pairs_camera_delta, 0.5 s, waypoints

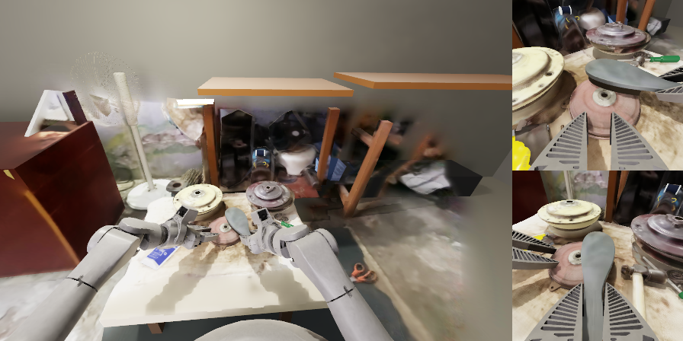R -34 249 791, -41 22 89, 85 -26 46, 34. L -174 248 819, 45 24 86, 81 31 -50, 39. Base. Camera 665, 1 -87 -50

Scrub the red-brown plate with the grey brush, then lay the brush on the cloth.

R: position x=+1 y=-25 z=-13 rotation rx=+0.1 ry=-0.1 rz=+0.1 grip=-34 | L: position x=-1 y=+5 z=+0 rotation rx=-0.7 ry=-0.8 rz=-0.4 grip=+1 | base forward=-1 left=+0 turn_left=+0.1
